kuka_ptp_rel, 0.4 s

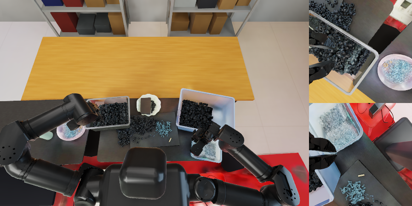R joints 84 -77 -79 -145 7 -10 80, 245 -293 162, 3 10 -99, 63 77 10, 5. L joints 30 125 42 -123 -72 -70 -6, 385 302 215, 25 4 -97, 77 60 23, 30. Camera 58 -32 1170, 40 -1 -92, -1 -100 1

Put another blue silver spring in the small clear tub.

R: PTP_REL {A1 1.27, A2 11.22, A3 9.90, A4 12.12, A5 13.97, A6 -21.44, A7 -13.25}
R: GRIP(0.0)
L: GRIP(30.4)
